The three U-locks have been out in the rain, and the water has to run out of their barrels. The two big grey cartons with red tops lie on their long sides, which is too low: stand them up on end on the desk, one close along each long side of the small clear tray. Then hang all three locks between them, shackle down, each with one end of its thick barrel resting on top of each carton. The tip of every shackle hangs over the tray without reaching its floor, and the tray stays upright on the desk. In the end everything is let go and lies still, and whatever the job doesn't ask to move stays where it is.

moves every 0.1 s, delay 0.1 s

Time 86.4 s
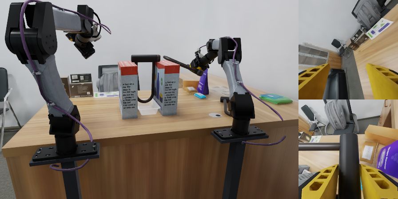C517 R574547575444564553582535545040 L417507486454533583560580501076

R512504470503483507490
R512505467505484506490
R506511462505482505490
R500519451504479505490
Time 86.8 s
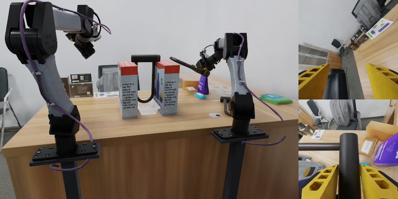C517 R583546564440563550578531554040 L417507486454533583560580501076

R494519462502481507490
R491522461503481507490
R492525457503481506490
R493530448502481505490
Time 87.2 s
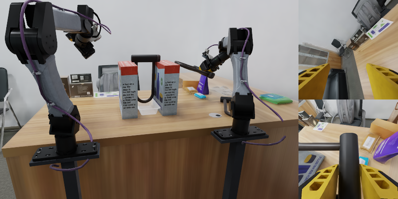C517 R584548556438563546573525564040 L417507486454533583560580501076

R493525458501484506490
R490526459501484506490
R488528457502483506490
R486534448501482505490
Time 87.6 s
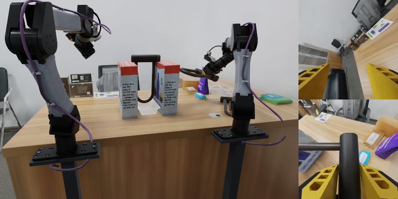C517 R586550545438565544567515573040 L417507486454533583560580501076

R486532456498485507490
R484533456498486507490
R482534455498486505490
R481539447498485504490
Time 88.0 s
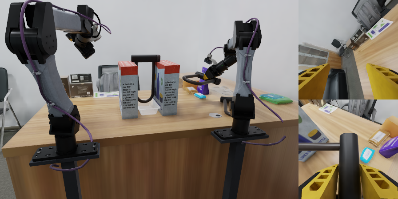C517 R585554534438566542559505580040 L417507486454533583560580501076

R482536455495487505490
R480539456495488503490
R478543456496488501490
R475548449496488498490
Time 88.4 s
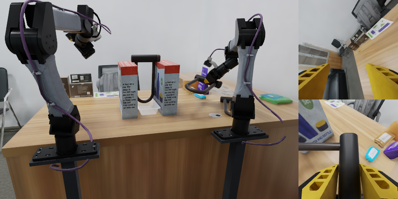C517 R583557524438566542552495585040 L417507486454533583560580501076

R477544457493490501490
R476547462494489499490
R478550466496490496490
R480555468498490493490
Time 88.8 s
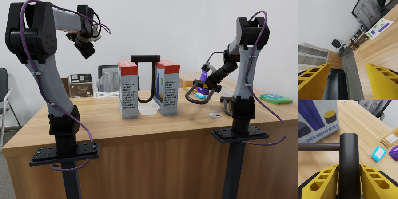C517 R578562514441569543545483588040 L417507486454533583560580501076

R482556469497491492490
R487559477495493496490
R492558484493495499490
R495557488492496501490
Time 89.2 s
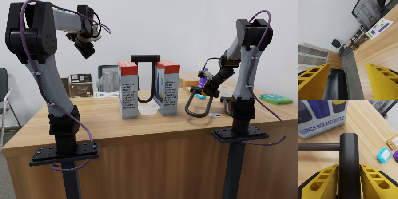C517 R575570510445571544539476589040 L417507486454533583560580501076

R494555488490496502490
R493558486488496503490
R493559481486496503490
R492558479485496504490
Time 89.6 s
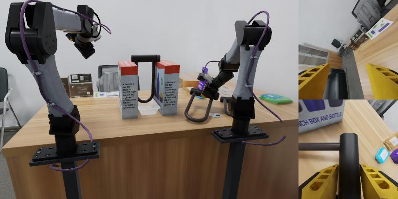C517 R576574512447570548539470587040 L417507486454533583560580501076

R492555478485495504490
R492556478486495503490
R492558478486495503490
R493558477487495502490
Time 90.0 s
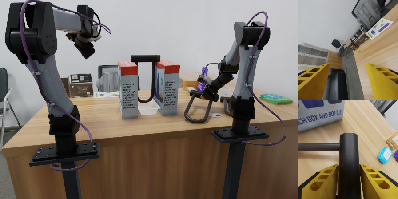C517 R575576512446570547540472587041 L417507486454533583560580501076

R493557477487495502490
R493554477487495502490
R493552477488494501490
R493551476488494501490
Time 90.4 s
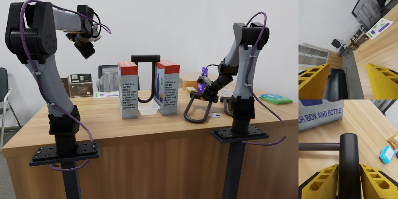C517 R575577513446570547541473587041 L417507486454533583560580501076

R493551476488494501490
R493551476488494501490
R494548476487495501490
R496543477488495499490
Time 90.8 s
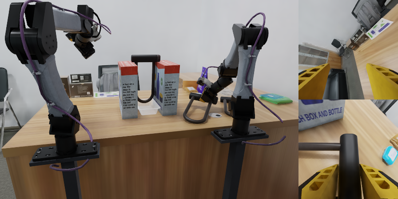C517 R574580512444569546541475588041 L417507486454533583560580501076

R498534481490495498490
R499523487493495498490
R499513492496496498490
R500507495498497498490
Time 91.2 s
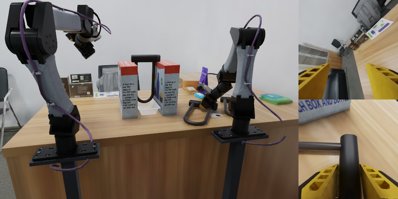C517 R574588508443572539540483590041 L417507486454533583560580501076

R500504496499497498490
R500503497
R500502498
R501502499
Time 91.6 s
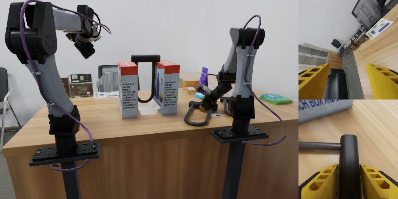C517 R573589507442573537538484591041 L417507486454533583560580501076

hold
hold
hold
hold
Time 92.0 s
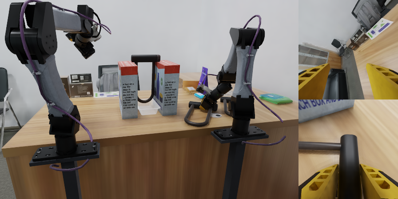C517 R573589506442573536537484592041 L417507486454533583560580501076

hold
hold
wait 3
R501501500494501495508
R502502499487500490500
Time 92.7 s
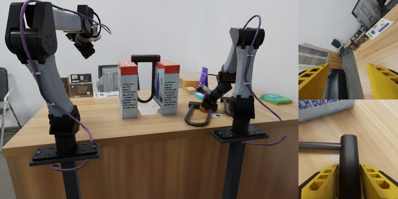C517 R573589506442573536536484592041 L417507486454533583560580501076

R503502498482501485500
R505503497477505484500
R507503494474509483500
R509504491471511482500
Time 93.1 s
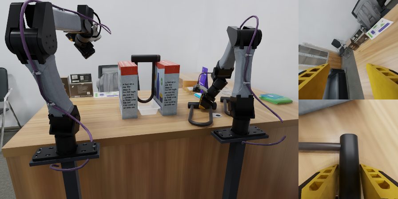C517 R572590508451584524525487596041 L417507486454533583560580501076

R510503490471513481500
R512503489471514480500
R513502488471516479500
R514501487471517478500
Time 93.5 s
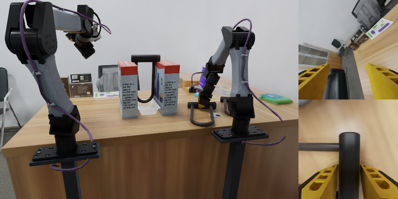C517 R572590508468595501519505598041 L417507486454533583560580501076

R514501486472517477500
R514500486473517476500
R514499487480517481500
R514498487486517485500
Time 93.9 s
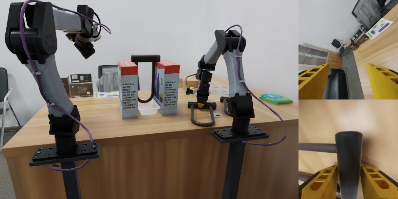C517 R572591507482597484520520596041 L417507486454533583560580501076

R513498488491517489500
R512498489492518490500
R512498489492518490500
R512498489492518490500
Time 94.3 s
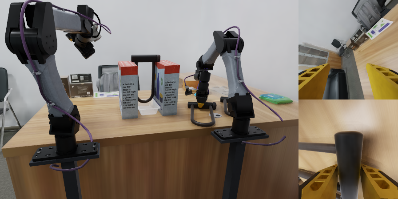C517 R572591507485597481521521595041 L417507486454533583560580501076

R512498489492517491500
R510498489493516492500
R509498489493515493500
R507498490494513495500
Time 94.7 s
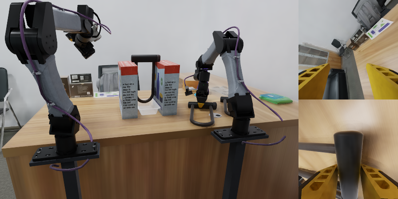C517 R574591507489597481526522594041 L417507486454533583560580501076

R505498490494511496500
R503498491495509498500
R501499492496508499500
R499499493497505501500
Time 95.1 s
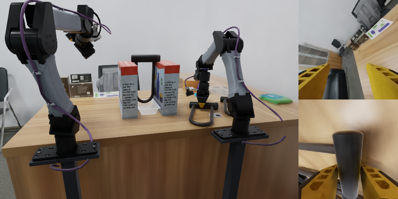C517 R575591506492597479533522592041 L417507486454533583560580501076

R497499494497503502500
R497499495
R496499496
R496499497
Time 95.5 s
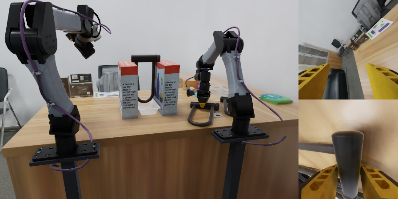C517 R576591506493597478537523590041 L417507486454533583560580501076

R495499497
R496499497
R496499497
R496499497
R496499497
R496499498
R496500498
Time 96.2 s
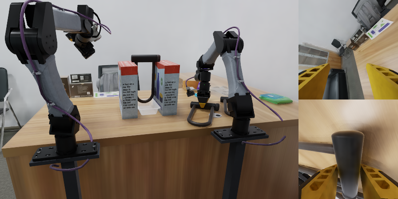C517 R576591505492597477538524589041 L417507486454533583560580501076

R496500498
R497500498
R497500499
R498500499
R498500499
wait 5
